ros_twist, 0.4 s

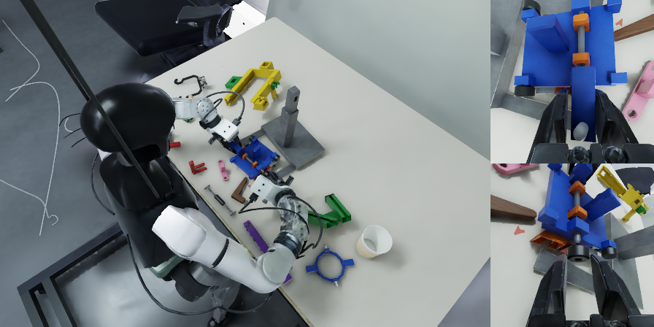R 302 -75 43, 33 84 -44, 74 6 67, 21. L 290 64 47, 24 -59 -77, -97 -9 -24, 21. Camera -35 -357 824, 34 40 -85, 76 -65 0

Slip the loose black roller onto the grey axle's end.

right_twist: {linear: {x: 0.001, y: 0.000, z: 0.000}, angular: {x: -0.01, y: 0.01, z: -0.01}}
right_gripper: {position: 0.000}
left_twist: {linear: {x: 0.000, y: 0.000, z: 0.000}, angular: {x: 0.00, y: 0.00, z: 0.00}}
left_gripper: {position: 0.000}
